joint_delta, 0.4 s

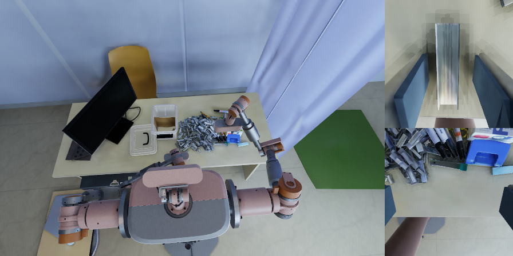R joints 152 -76 -116 -100 44 137 42, 435 -263 234, 18 -2 -98, -1 -100 1, 77. L joints -105 -103 160 -93 0 108 -71, 359 33 15, 18 0 -98, 2 -100 0, 32. Camera -108 -50 1261, 50 -2 -87, -8 -100 -2

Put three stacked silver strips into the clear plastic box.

R500500500500500500500501 L500500500500500500500468
